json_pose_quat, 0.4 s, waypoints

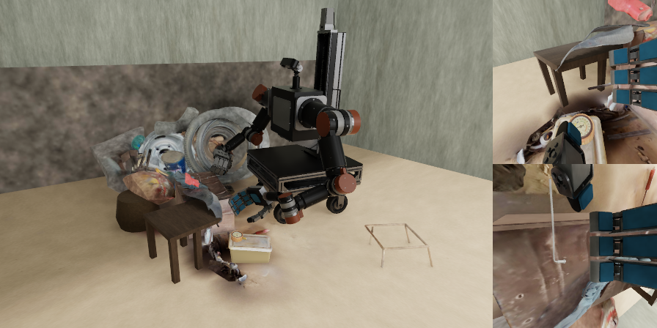R 410 -243 210, 36 3 -93, -65 -72 -27, 8, tips -99 -73 130, -84 -89 118, -59 -104 114, -34 -120 110. L 460 367 224, 85 27 -45, 38 -91 18, 73, tips -102 55 141, -118 146 144, -88 158 142, -59 170 138. Camera 943 1739 1035, -32 -88 -34, -94 34 0
{"right": {"position": [0.410, -0.243, 0.210], "rotation": [0.081, -0.911, 0.369, -0.165], "gripper": 0.008, "thumb": [-0.099, -0.073, 0.130], "index": [-0.084, -0.089, 0.118], "middle": [-0.059, -0.104, 0.114], "ring": [-0.034, -0.120, 0.110]}, "left": {"position": [0.460, 0.367, 0.224], "rotation": [0.030, -0.824, -0.215, -0.524], "gripper": 0.073, "thumb": [-0.102, 0.055, 0.141], "index": [-0.118, 0.146, 0.144], "middle": [-0.088, 0.158, 0.142], "ring": [-0.059, 0.170, 0.138]}}

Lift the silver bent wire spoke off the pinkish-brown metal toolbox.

{"right": {"position": [0.406, -0.266, 0.214], "rotation": [0.079, -0.916, 0.357, -0.165], "gripper": 0.016, "thumb": [-0.099, -0.072, 0.131], "index": [-0.087, -0.093, 0.123], "middle": [-0.062, -0.109, 0.118], "ring": [-0.037, -0.125, 0.115]}, "left": {"position": [0.461, 0.367, 0.224], "rotation": [0.030, -0.824, -0.214, -0.525], "gripper": 0.075, "thumb": [-0.101, 0.056, 0.141], "index": [-0.118, 0.145, 0.144]}}
